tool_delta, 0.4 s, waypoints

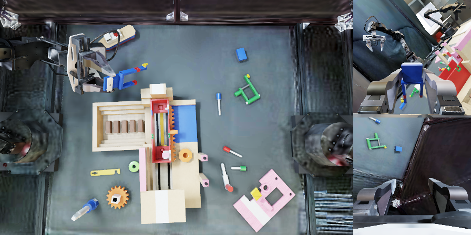R 321 299 159, -24 82 52, -34 -57 74, 60. L -160 488 147, 89 -13 -44, -24 69 -68, 33. Camera 699, 0 99 12, 100 0 0

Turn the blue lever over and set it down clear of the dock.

R500500500500500500501 L498506498500501499467
